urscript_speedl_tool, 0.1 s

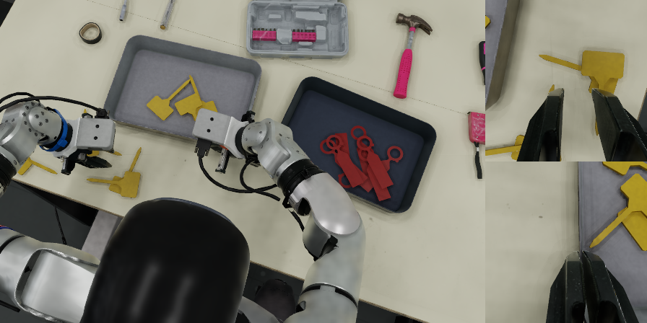R -54 888 321, -59 77 24, 26 -10 96, 3. L -235 866 287, 49 87 -3, -5 -1 -100, 23. Camera 925, 0 95 31, 100 0 0

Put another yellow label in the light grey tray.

speedl(in_tool([0.000, 0.000, 0.000, 0.00, 0.00, 0.00]), a=5) # right
rq_move(255) # right
speedl(in_tool([-0.032, 0.034, 0.011, -0.09, -0.02, 0.17]), a=5) # left
rq_move(184) # left
